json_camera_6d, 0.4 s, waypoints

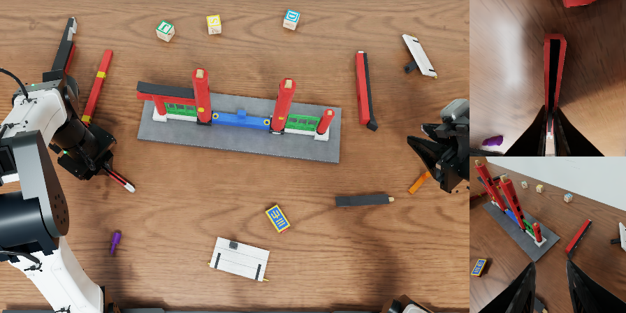R 307 -34 725, -56 -46 69, 77 -60 23, 34. L -265 28 908, 20 47 86, 59 -76 28, 9. Camera 885, 1 -33 -94
{"right": {"position": [0.307, -0.034, 0.725], "rotation": [-0.306, -0.654, -0.692, 0.769, -0.598, 0.225], "gripper": 0.034}, "left": {"position": [-0.265, 0.028, 0.908], "rotation": [-0.785, -0.451, 0.425, 0.586, -0.761, 0.277], "gripper": 0.009}}

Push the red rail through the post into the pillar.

{"right": {"position": [0.307, -0.034, 0.725], "rotation": [-0.306, -0.652, -0.693, 0.769, -0.599, 0.225], "gripper": 0.035}, "left": {"position": [-0.262, 0.022, 0.886], "rotation": [-0.774, -0.468, 0.426, 0.601, -0.754, 0.266], "gripper": 0.000}}
